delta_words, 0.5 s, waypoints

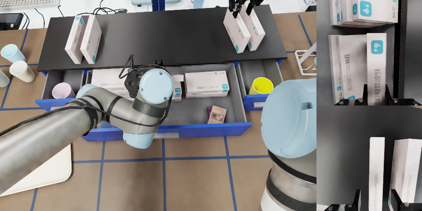R 269 537 596, 1 100 0, 97 -1 23, 45. L -26 645 399, -2 82 57, -2 -57 82, 22. Camera 808, -5 91 41, 100 5 0

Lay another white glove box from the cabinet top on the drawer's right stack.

R right 2 down 42 away 3 cw 1 tipleft 1 close 1 L left 1 down 35 away 25 tipaway 0 close 12
